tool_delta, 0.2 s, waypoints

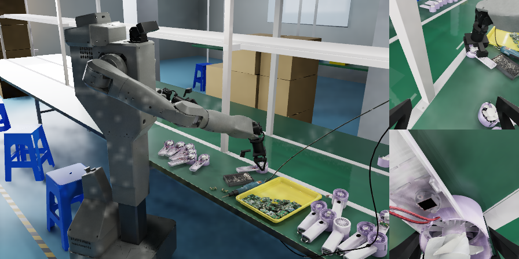R 363 849 1751, 23 97 -5, 19 1 98, 63. L 14 609 1988, 88 35 -33, -34 -3 -94, 89. Camera 879, 0 34 94, 100 0 0

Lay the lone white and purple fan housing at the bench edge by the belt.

R497501497500500500492 L500500500
